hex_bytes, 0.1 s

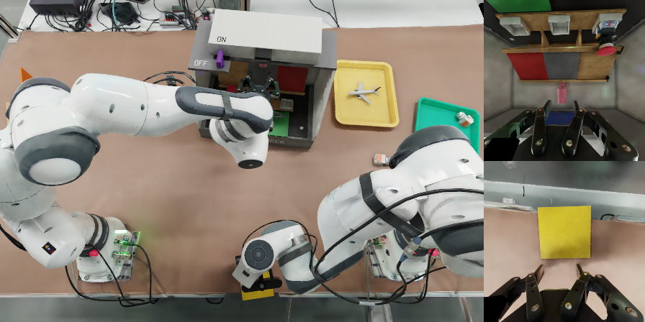R 38 1027 9, 1 100 0, -99 1 -14, 70. L 52 750 587, 12 18 98, -99 -1 12, 51. Camera 1042, -1 94 35, 100 1 0

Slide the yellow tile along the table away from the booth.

7FE8068008008008002C3800800800800800800642
